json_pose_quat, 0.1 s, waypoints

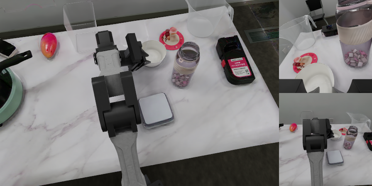R 432 -279 62, -13 -94 -30, -93 22 -28, 26. Camera -7 -1 804, 39 -22 -89, -49 -87 0
{"arm": {"position": [0.432, -0.279, 0.062], "rotation": [0.382, 0.433, -0.681, 0.451], "gripper": 0.026}}

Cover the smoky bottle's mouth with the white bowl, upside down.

{"arm": {"position": [0.413, -0.303, 0.067], "rotation": [0.401, 0.409, -0.665, 0.479]}}
